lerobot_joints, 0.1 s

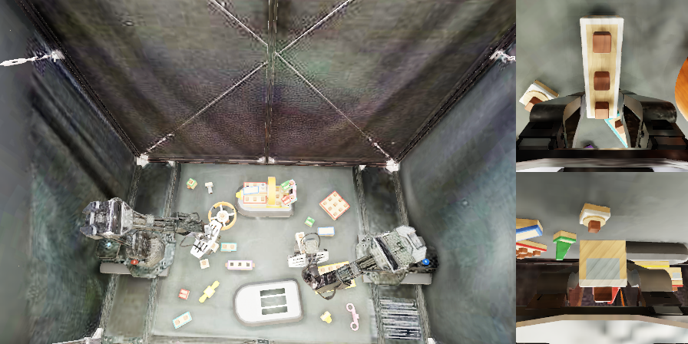R joints 24 14 38 -62 71 143, 44 -141 75, 82 18 -54, -20 98 2, 31. L joints 11 -4 52 -5 37 -136, 28 214 19, -5 -8 -100, 86 -50 0, 31. Camera -219 19 1228, 44 2 -90, 3 -100 0
{"right_j1.pos": 23.7, "right_j2.pos": 14.2, "right_j3.pos": 38.3, "right_j4.pos": -61.7, "right_j5.pos": 71.0, "right_j6.pos": 143.3, "right_grip.pos": 58, "left_j1.pos": 10.6, "left_j2.pos": -4.0, "left_j3.pos": 52.4, "left_j4.pos": -5.4, "left_j5.pos": 37.3, "left_j6.pos": -136.3, "left_grip.pos": 59}

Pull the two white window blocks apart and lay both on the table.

{"right_j1.pos": 26.1, "right_j2.pos": 13.0, "right_j3.pos": 41.1, "right_j4.pos": -58.1, "right_j5.pos": 74.1, "right_j6.pos": 146.7, "right_grip.pos": 1, "left_j1.pos": 10.6, "left_j2.pos": -4.0, "left_j3.pos": 52.4, "left_j4.pos": -5.4, "left_j5.pos": 37.3, "left_j6.pos": -136.3, "left_grip.pos": 0}
